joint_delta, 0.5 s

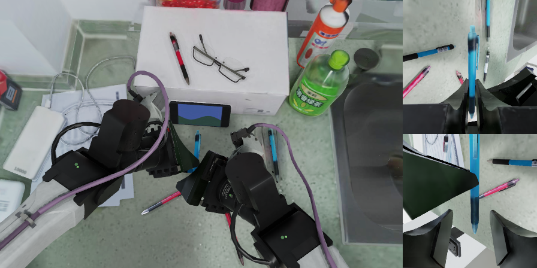R joints 37 94 62 -8 -13 55, 313 10 134, 46 62 -64, -1 -72 -70, 51. L joints -28 103 74 -17 22 -48, 364 16 139, 40 -64 -66, 1 -71 70, 8. Camera 220 -15 760, 31 2 -95, 8 -100 0

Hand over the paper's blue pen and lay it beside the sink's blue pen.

R502504500505504501501 L500500500500500500492
